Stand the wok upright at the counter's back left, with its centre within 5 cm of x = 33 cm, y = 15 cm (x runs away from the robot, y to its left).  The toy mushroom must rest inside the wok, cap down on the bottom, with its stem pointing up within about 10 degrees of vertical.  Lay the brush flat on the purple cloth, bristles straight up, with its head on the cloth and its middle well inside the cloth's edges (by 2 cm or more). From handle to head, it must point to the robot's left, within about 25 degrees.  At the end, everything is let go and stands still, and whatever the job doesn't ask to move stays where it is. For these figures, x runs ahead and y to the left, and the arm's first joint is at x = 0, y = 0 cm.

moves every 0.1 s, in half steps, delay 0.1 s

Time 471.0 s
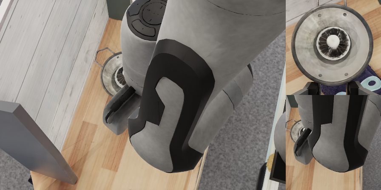C570 R505688313500600500566500575036e541536299

R501500451500474500500
R502500446500470500500
R501500442500470502500
R503500440500470502500
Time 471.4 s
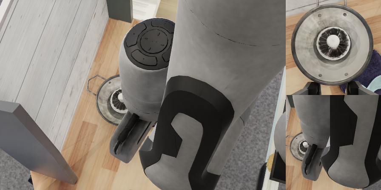C570 R505688303501600499550500587036e541536295

R504502444502468500500
R502502446502470500500
R499502467500484500500
R499510480500486500500
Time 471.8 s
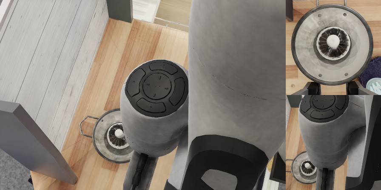C570 R506688290500600500529500596036e541537289

R500516482500482500500
R500520473500484500500
R499514480500490502500
R498514492500494502500
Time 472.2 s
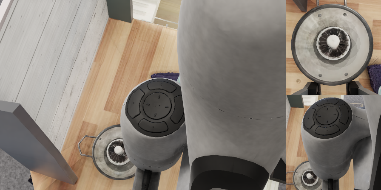C570 R506691286501600500519500598036e538538288

R499516496500496500500
R500518498500496500500
R498516498500496500500
R499514496500496500500
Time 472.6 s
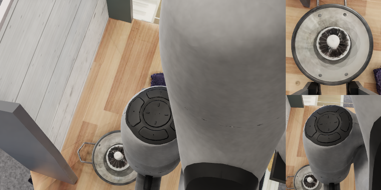C570 R506694285500600500515500599036e534541288

R497514497
R498508498500498500521
R500506500500498500521
R500502502500500502514
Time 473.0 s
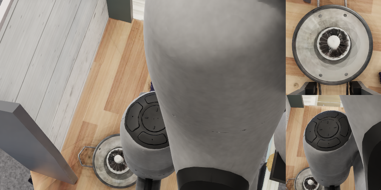C570 R505696284501600500514500599051e531543288

hold
hold
hold
hold
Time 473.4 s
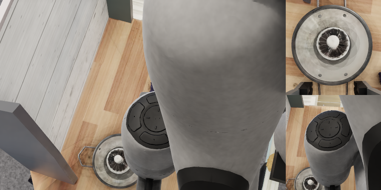C570 R505696284500600500514500599055e531543288

hold
hold
hold
hold
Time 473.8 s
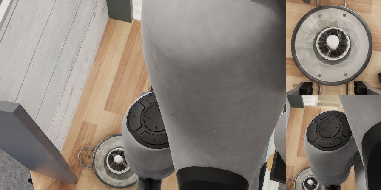C570 R505696284500600500514500599055e532542288

R498476500
R498454500
R491422506500500498514
R488412509500500498514
R482420510500500498516
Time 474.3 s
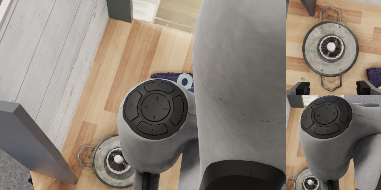C570 R504686285500600500514500599066e545535288

R485432514502500498509e596470569
R491454512502500498506e563482553
R497476505e535492527
R503502497
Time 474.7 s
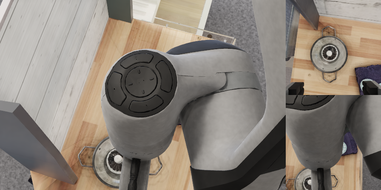C570 R501674287500600500514500599078e562529296

R501506496
hold
hold
hold
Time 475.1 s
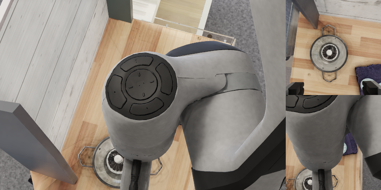C570 R501675287501600501514499599078e561530296

hold
hold
hold
hold
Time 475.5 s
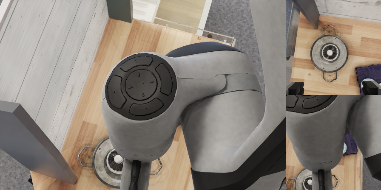C570 R501675287501600500514499599078e561530296

hold
hold
hold
hold
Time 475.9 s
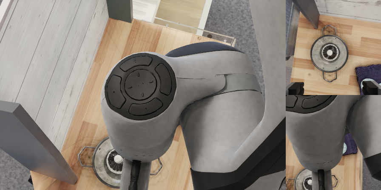C570 R501675287501600500514499599078e561530296

hold
hold
hold
hold
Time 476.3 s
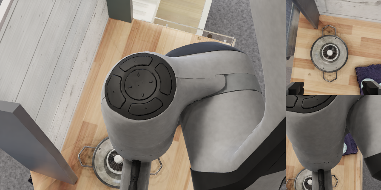C570 R501675287501600500514499599078e561530296

done
